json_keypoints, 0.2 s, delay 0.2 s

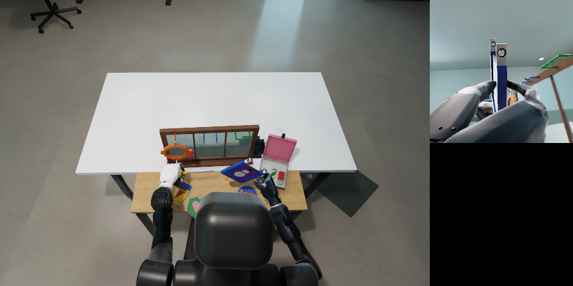R 426 -142 217, 20 69 69, 98 -16 -13, 13, tips 1 93 166, 1 131 179, -12 97 120, -32 101 120, -51 103 118. L 460 192 133, 33 -35 -88, 94 11 31, 15, tips -13 112 155, -13 154 160, 5 116 106, 20 117 104, 41 119 104. Camera -81 41 1200, 56 1 -83, 3 -100 1
{"right": {"points": [402.0, -225.1, 133.8, 410.5, -139.6, 219.2, 442.3, -144.9, 215.1], "thumb": [1.3, 93.4, 166.5], "index": [1.3, 130.7, 179.5], "middle": [-12.0, 96.7, 120.1], "ring": [-32.1, 100.8, 119.7], "little": [-50.6, 103.1, 118.4]}, "left": {"points": [420.9, 233.8, 238.1, 476.6, 193.6, 138.2, 444.0, 189.9, 127.5], "thumb": [-13.0, 112.4, 154.5], "index": [-13.1, 154.3, 160.1], "middle": [4.8, 115.9, 106.3], "ring": [20.2, 116.6, 103.6], "little": [41.1, 119.2, 104.4]}}

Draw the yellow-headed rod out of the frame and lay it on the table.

{"right": {"points": [402.0, -225.2, 133.9, 416.6, -140.8, 218.5, 436.2, -144.1, 216.0], "thumb": [1.4, 93.3, 166.5], "index": [1.3, 130.1, 179.3]}, "left": {"points": [435.3, 211.3, 194.6, 471.7, 162.9, 90.4, 452.3, 158.7, 87.6], "thumb": [-13.1, 112.4, 154.6], "middle": [4.7, 115.9, 106.2]}}
